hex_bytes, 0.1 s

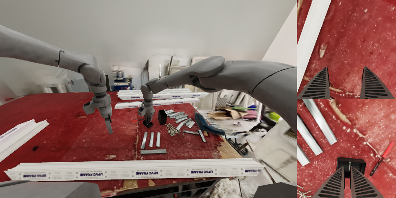R -5 539 545, 0 99 11, -77 -7 63, 14. L -262 443 402, 0 100 0, -41 0 91, 91. Base. Camera 595, 0 49 87, 100 0 0

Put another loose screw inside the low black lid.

7BE7647CB8108117BDDD38008008008008008003AD800800800
